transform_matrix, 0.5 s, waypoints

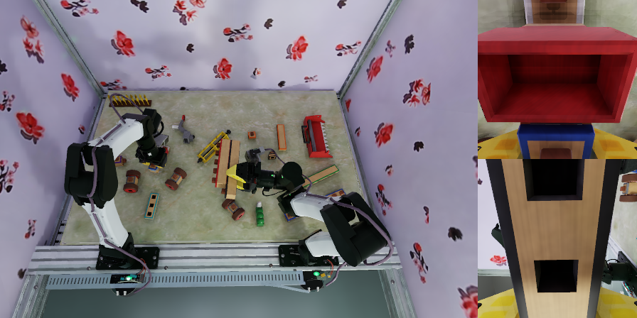R 206 -38 214, 8 99 9, -2 9 -100, 31. L 337 249 41, -7 2 -100, -22 -98 0, 31. Camera -121 -44 912, 48 -3 -88, -2 -100 2
right matrix: 0.996 -0.019 0.085 0.206 -0.083 0.089 0.993 -0.038 -0.027 -0.996 0.087 0.214; gripper: 0.031
left matrix: 0.973 -0.220 -0.068 0.337 -0.219 -0.975 0.019 0.249 -0.071 -0.003 -0.997 0.041; gripper: 0.031

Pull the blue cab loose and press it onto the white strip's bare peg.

right matrix: 0.996 -0.019 0.087 0.206 -0.085 0.089 0.992 -0.039 -0.027 -0.996 0.087 0.214; gripper: 0.000
left matrix: 0.975 -0.213 -0.064 0.335 -0.212 -0.977 0.020 0.252 -0.067 -0.006 -0.998 0.046; gripper: 0.000
